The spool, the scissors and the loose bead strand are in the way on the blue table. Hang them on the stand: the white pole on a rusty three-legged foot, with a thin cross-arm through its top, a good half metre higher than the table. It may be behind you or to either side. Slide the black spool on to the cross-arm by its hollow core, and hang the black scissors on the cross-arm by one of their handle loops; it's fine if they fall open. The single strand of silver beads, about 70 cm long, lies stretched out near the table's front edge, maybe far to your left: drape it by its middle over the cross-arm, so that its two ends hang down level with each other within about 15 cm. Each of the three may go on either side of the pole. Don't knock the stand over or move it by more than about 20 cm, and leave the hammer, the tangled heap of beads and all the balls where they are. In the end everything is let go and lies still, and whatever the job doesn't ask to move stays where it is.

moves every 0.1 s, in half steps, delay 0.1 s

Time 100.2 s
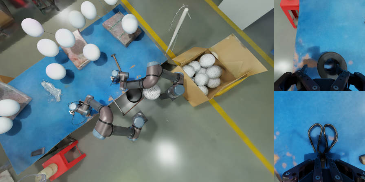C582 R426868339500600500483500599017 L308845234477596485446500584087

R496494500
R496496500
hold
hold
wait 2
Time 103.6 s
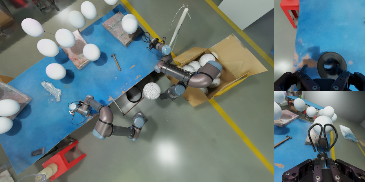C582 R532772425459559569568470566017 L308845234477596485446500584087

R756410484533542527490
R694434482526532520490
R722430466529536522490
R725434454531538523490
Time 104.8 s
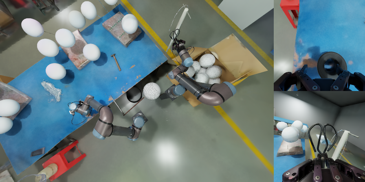C582 R587754417475531592590473533017 L308845234477596485446500584087

R503502499
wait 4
R502500508
R513494526501500503490
R530488555503500506490
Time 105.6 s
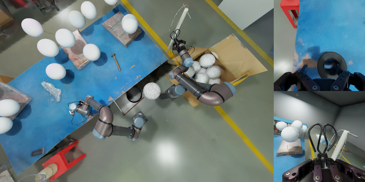C582 R588754417476531592590473533017 L308845234477596485446500584087

R554482585507500511490
R587480612511498513490
R620484627515498514490
R651492629519498511490
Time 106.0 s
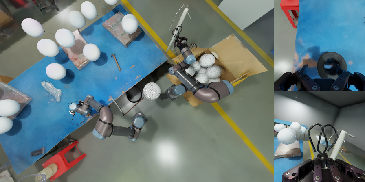C582 R595752428474527593591476533017 L308845234477596485446500584087

R669502616521498508490
R668510592520498505490
R641514565517498503490
R599512540512498500490
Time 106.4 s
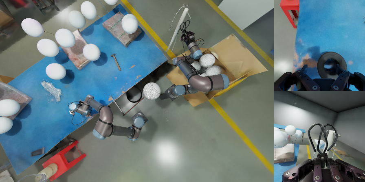C582 R611752440473520594592477532017 L308845234477596485446500584087

R561508522507498500490
R532504512
R515502506
R507500504
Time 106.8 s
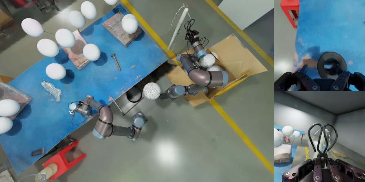C582 R621753444472516595592475531017 L308845234477596485446500584087

hold
hold
hold
hold
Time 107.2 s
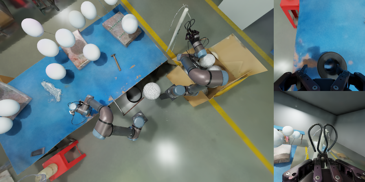C582 R621753444472516595592475532017 L308845234477596485446500584087

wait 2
R495502509500498500490
R492504521500494500490
R489504531500492500490
R488504537500490500490
R487504541500488500490
R486504543500488500490
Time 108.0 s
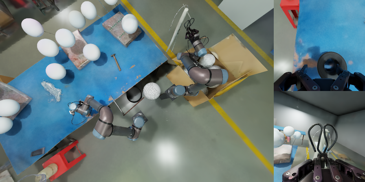C582 R620753448468516594590475535017 L308845234477596485446500584087

R484504544500488500490
R484502544500488500490
R484502544500488500490
R485502542500488500490
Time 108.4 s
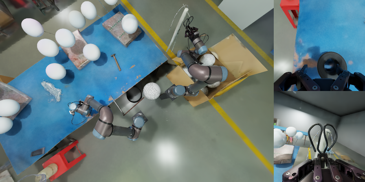C582 R618754453464515592589475539017 L308845234477596485446500584087

R488502532500490500490
R489502531500490500490
R490502529500492500490
R491504527500492500490
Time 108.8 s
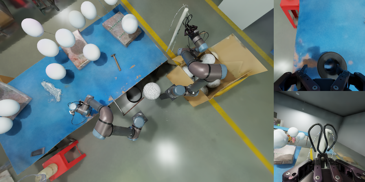C582 R616754457460515590587475543017 L308845234477596485446500584087

R491504527500492500490
R492504525500492500490
R493504524499494502490
R494504522499494502490
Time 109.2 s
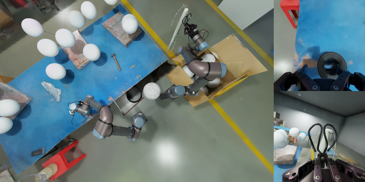C582 R615754460457515589586475545017 L308845234477596485446500584087

R495506520
R496506519498494499490
R497506517
R497504517
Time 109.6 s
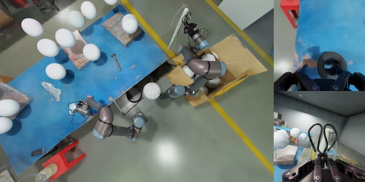C582 R615754462455515588585476547017 L308845234477596485446500584087

R498504515500496500490
R497504512
R498504511
R498504511
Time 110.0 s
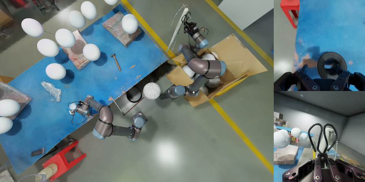C582 R614755464454516587584475549017 L308845234477596485446500584087

R499504509500498500490
R499504509
R498504508
R498504508500496500490
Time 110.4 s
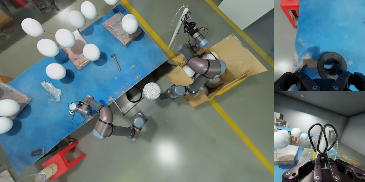C582 R614755465453515587583475549017 L308845234477596485446500584087

R498504508
R498504508
R500504507
R500504507
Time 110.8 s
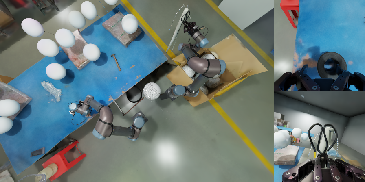C582 R614755466452515586583475550017 L308845234477596485446500584087

R500504507
R500504507500498500490
R499502506
R500502504
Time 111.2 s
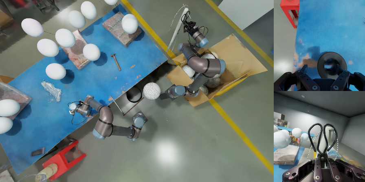C582 R614756467452515586583475551017 L308845234477596485446500584087

hold
hold
hold
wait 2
R500500500498500499540
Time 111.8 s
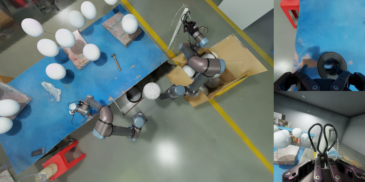C582 R614756468451515586582475551017 L308845234477596485446500584087

R501500498500500500540
R501500498500500500540
R502498497500500500540
R501498494500500500540
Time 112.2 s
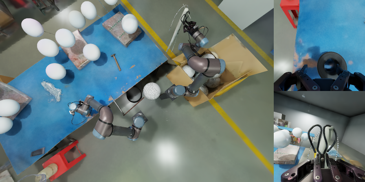C582 R614756468451516586582475551031 L308845234477596485446500584087

R501500494500500500540
R504502489500500500534
R505502484500500500531
R507504481500500500527
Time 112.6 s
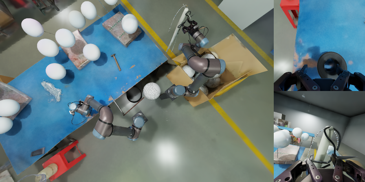C582 R614756467451516586582475551073 L308845234477596485446500584087

R508502479500500500515
R507504481
R507502481
R507502483
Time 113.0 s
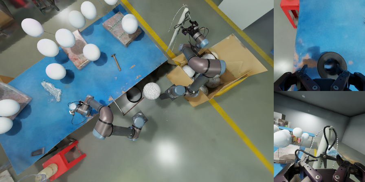C582 R615757465451516586582476551087 L308845234477596485446500584087

R506502485
R505502487
R505502487
R504502489
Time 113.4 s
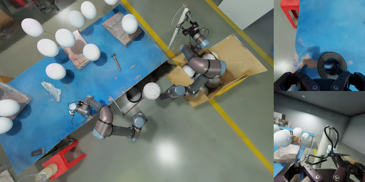C582 R616757463451516586582476551087 L308845234477596485446500584087

R504502489
R503502490
R503502490
R503500490
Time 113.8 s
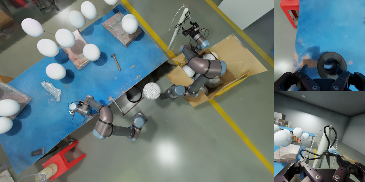C582 R616757462451516586582476551087 L308845234477596485446500584087

R503500490
R502500492
R502500492
R502502492
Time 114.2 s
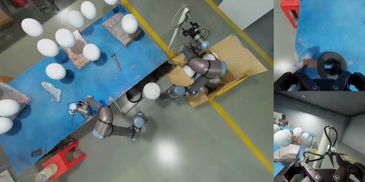C582 R617758461451516586582476551087 L308845234477596485446500584087

R502502489
R502502489
R502500492
R501500494
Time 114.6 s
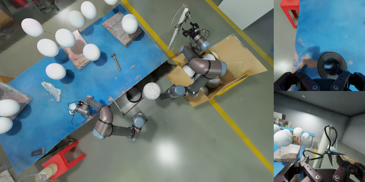C582 R617758460451516586582476551087 L308845234477596485446500584087

hold
hold
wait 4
L500512500500500500481
L498522499500500500481
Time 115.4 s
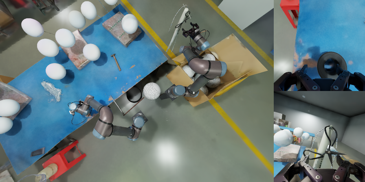C582 R617758460451516586582475551087 L308845234477596485446500584087

L498534499500500500481
L499542497
L499546497500500500487
L499548497
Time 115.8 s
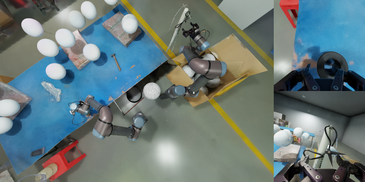C582 R617758459451516586582475551087 L308848234477596485446500584068

L501538498
L501538498
L501536498
L501532498
